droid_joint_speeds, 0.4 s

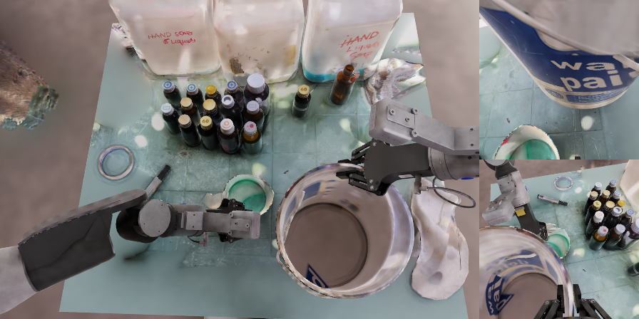R joints 59 79 -52 -122 56 43 53, 337 -120 296, 12 70 -70, 98 -21 -3, 12. L joints -55 66 89 -126 -26 27 -27, 290 55 86, 15 -59 -79, -98 4 -21, 31. Camera 149 7 853, 35 8 -94, 2 -100 -8

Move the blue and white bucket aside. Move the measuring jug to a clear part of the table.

[-0.03, -0.04, -0.04, 0.00, -0.03, -0.05, 0.01, 1.00, -0.03, 0.19, -0.05, -0.10, -0.08, -0.13, -0.07, 0.46]
